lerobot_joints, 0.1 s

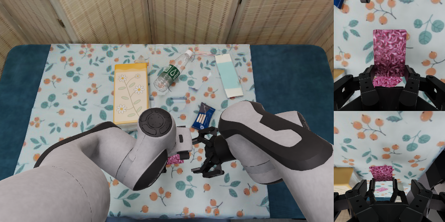R joints 26 -7 -19 -156 62 134 -1, 366 -87 141, -3 67 -75, -100 -3 1, 78. L joints -24 4 -7 -148 2 153 7, 379 16 91, 1 0 -100, -100 -9 -1, 53. Camera 201 -12 870, 40 1 -92, -1 -100 -1
{"right_j1.pos": 26.3, "right_j2.pos": -6.8, "right_j3.pos": -18.8, "right_j4.pos": -156.1, "right_j5.pos": 62.2, "right_j6.pos": 133.9, "right_j7.pos": -0.5, "right_grip.pos": 92, "left_j1.pos": -24.3, "left_j2.pos": 4.5, "left_j3.pos": -7.0, "left_j4.pos": -148.5, "left_j5.pos": 2.1, "left_j6.pos": 153.4, "left_j7.pos": 6.6, "left_grip.pos": 62}

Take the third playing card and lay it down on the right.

{"right_j1.pos": 29.8, "right_j2.pos": 3.5, "right_j3.pos": -17.4, "right_j4.pos": -151.3, "right_j5.pos": 72.8, "right_j6.pos": 135.1, "right_j7.pos": -7.8, "right_grip.pos": 92, "left_j1.pos": -24.3, "left_j2.pos": 4.9, "left_j3.pos": -7.5, "left_j4.pos": -147.6, "left_j5.pos": 1.4, "left_j6.pos": 152.5, "left_j7.pos": 9.5, "left_grip.pos": 42}
